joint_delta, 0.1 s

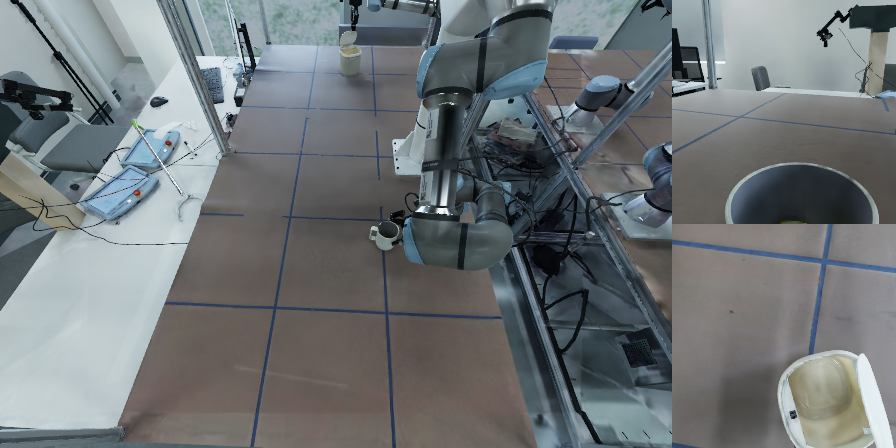R joints 94 -110 118 -97 136 -13, 345 -793 278, 4 3 -100, 16 -99 -2, 26. L joints 23 -85 -113 -27 -36 -189, 200 509 63, 91 32 -26, 33 -94 0, 88. Camera 376 1122 1023, 2 -57 -82, -100 -4 0

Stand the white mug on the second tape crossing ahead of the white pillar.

R500500500500500500501 L495500506492502505500
